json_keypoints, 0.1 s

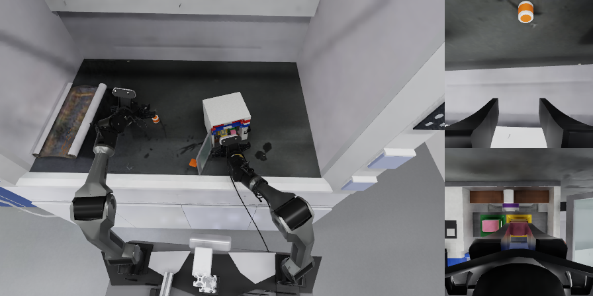R 468 -29 71, 88 32 -37, -34 94 0, 22. L 522 309 202, 84 -11 -53, 12 99 0, 46. Camera -86 -37 940, 51 2 -86, 6 -100 1
{"right": {"points": [362.8, -66.9, 115.0, 474.9, -48.7, 71.0, 460.8, -9.4, 71.1]}, "left": {"points": [421.2, 321.9, 265.4, 526.2, 341.7, 201.6, 518.0, 276.3, 201.8]}}

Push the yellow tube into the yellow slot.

{"right": {"points": [367.5, -65.4, 118.1, 476.3, -36.7, 75.0, 469.5, -17.9, 75.2]}, "left": {"points": [421.2, 321.9, 265.4, 526.2, 341.7, 201.5, 518.0, 276.2, 201.8]}}
